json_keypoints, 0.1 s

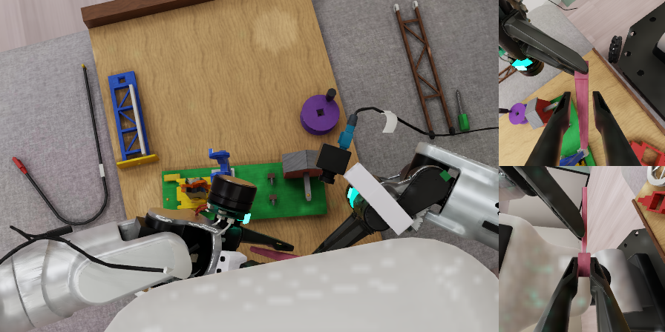R 161 -54 185, -47 85 -23, 27 -10 -96, 9. L 174 -20 192, -18 -74 -65, -84 46 -29, 19. Camera 163 17 781, 19 -4 -98, -20 -98 0
{"right": {"points": [217.6, -155.7, 212.6, 156.9, -52.0, 199.2, 164.9, -55.1, 171.3]}, "left": {"points": [195.7, 69.1, 269.5, 157.5, -10.7, 186.1, 190.3, -28.5, 197.1]}}

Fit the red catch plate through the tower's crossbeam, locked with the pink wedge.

{"right": {"points": [217.7, -155.8, 212.7, 158.2, -52.6, 194.8, 163.7, -54.8, 175.6]}, "left": {"points": [198.4, 78.0, 277.4, 155.7, 0.6, 192.5, 197.1, -21.9, 206.5]}}
